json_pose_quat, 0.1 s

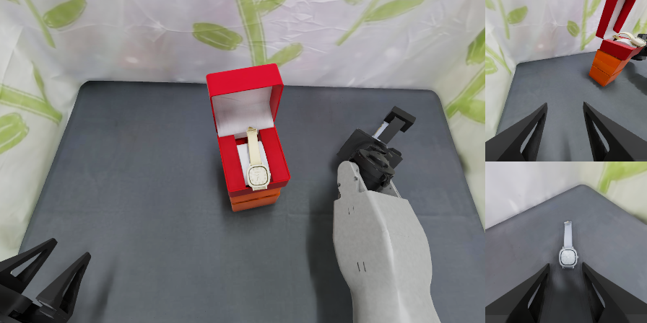R 633 -323 32, 56 -49 -67, -65 -76 0, 54. L 412 233 169, 85 -35 -40, -38 -93 0, 57. Base. Camera 389 -18 552, 38 -2 -92, -3 -100 1
{"right": {"position": [0.633, -0.323, 0.032], "rotation": [0.143, 0.855, -0.318, 0.383], "gripper": 0.054}, "left": {"position": [0.412, 0.233, 0.169], "rotation": [0.107, 0.821, -0.161, 0.537], "gripper": 0.057}, "base": [0.000, 0.000, 0.000]}

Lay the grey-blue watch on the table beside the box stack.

{"right": {"position": [0.636, -0.326, 0.028]}, "left": {"rotation": [0.106, 0.822, -0.160, 0.537], "gripper": 0.058}, "base": [0.000, 0.000, 0.001]}
